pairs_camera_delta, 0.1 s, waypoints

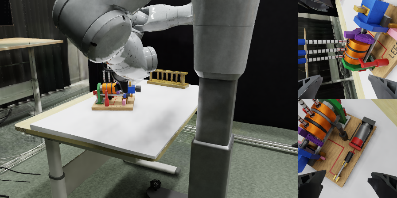R -110 -133 1182, -27 96 -2, -48 -12 87, 59. L -141 -82 977, -42 13 90, 23 97 -3, 59. Camera 389, 0 -95 -32

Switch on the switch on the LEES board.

done
